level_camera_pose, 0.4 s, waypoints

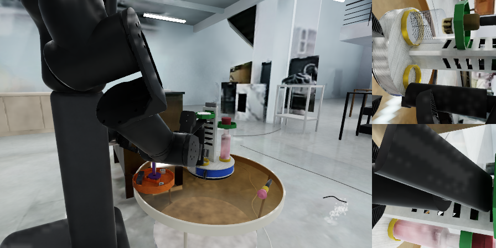R 52 269 719, 31 38 87, 94 -1 -34, 48. L -46 302 796, 95 26 -19, -20 1 -98, 72. Camera 377, 0 21 98, 100 -1 0
R513567430531538587594499466048 L488576449595526481480501402072

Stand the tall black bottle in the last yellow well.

R515567432530538587594500467032 L488576449595526480479500402072
